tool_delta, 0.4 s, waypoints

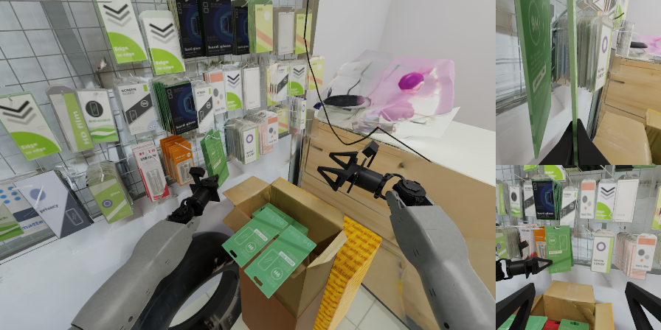R 230 354 562, -80 -14 59, 59 0 80, 89. L -128 482 674, 35 -7 93, 92 -14 -36, 3. Base. Camera 1737, -1 54 84, 100 2 0

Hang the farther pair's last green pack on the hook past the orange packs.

R500500500500500500499 L501488503501501503497 B500500500
